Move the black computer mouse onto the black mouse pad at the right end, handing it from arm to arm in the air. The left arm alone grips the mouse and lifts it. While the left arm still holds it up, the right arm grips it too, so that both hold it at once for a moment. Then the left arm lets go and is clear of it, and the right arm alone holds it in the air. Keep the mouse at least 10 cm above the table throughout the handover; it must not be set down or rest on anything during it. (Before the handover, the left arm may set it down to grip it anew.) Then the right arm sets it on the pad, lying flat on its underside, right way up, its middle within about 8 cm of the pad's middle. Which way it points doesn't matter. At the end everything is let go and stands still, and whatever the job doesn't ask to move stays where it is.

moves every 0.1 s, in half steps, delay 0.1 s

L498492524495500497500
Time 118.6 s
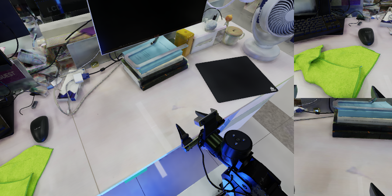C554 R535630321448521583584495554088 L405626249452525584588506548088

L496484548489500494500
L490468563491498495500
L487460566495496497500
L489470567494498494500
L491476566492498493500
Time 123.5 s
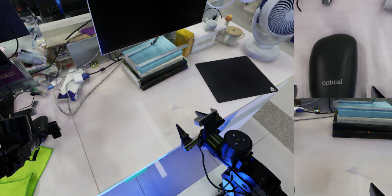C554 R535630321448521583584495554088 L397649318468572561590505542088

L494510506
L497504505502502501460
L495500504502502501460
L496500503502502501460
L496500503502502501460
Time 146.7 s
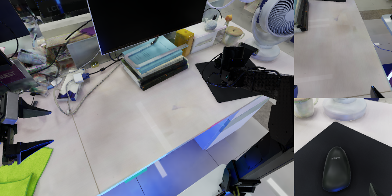C554 R600624379561545566574499432087 L435602300581549534537503407087

done
